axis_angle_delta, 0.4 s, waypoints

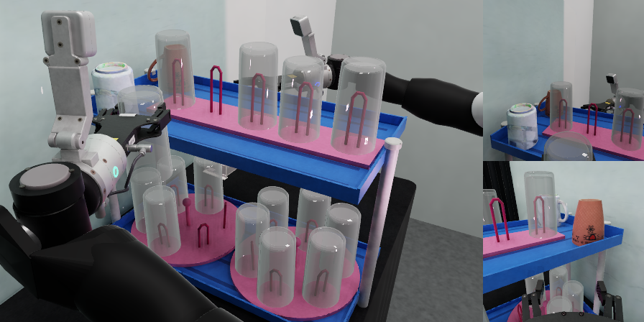R 622 -206 304, 56 83 0, 83 -56 0, 70. L 574 172 398, 41 -91 -1, -91 -41 1, 53. Camera 165 589 631, 44 -75 -49, -86 -50 0

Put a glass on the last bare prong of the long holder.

right position: 0.0 1.4 -6.9; rotation: -0.06 0.10 -0.99 2.5; gripper: 7.1
left position: -0.1 -8.4 11.1; rotation: -0.11 -0.13 -0.99 5.0; gripper: 4.2
